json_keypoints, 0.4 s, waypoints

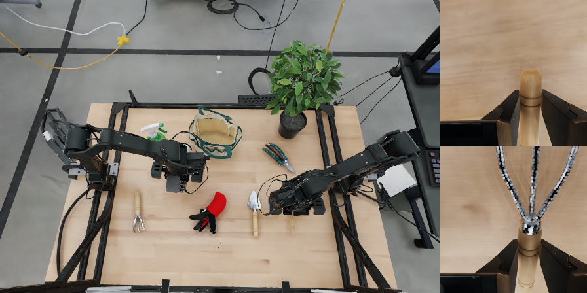R -115 -256 48, -23 -1 -97, 0 -100 1, 16. L 20 164 46, 0 2 -100, 9 100 2, 16. Camera -291 4 1015, 42 1 -91, 1 -100 0
{"right": {"points": [-87.5, -254.9, 164.5, -115.5, -237.6, 47.7, -115.5, -273.6, 48.0]}, "left": {"points": [20.6, 161.8, 165.6, 21.9, 182.4, 46.0, 18.7, 146.6, 45.2]}}

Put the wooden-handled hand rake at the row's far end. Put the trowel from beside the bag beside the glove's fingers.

{"right": {"points": [-87.4, -254.8, 164.4, -115.4, -245.6, 47.6, -115.4, -265.6, 47.8]}, "left": {"points": [-125.6, 180.6, 163.2, -123.4, 192.8, 43.4, -127.1, 173.1, 43.0]}}
